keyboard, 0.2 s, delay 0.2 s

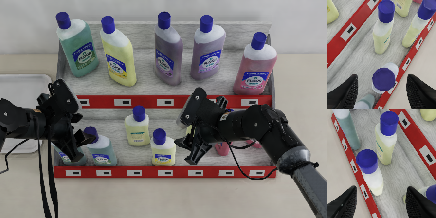R 52 751 352, -57 77 28, 46 1 89, 55. L -177 732 351, 49 81 33, 54 1 -84, 55. Camera 967, 0 88 48, 100 0 0

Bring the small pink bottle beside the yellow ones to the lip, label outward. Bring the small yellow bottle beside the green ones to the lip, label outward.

R> d13 r1 w2 e8 L> d9 f1 w8 e2
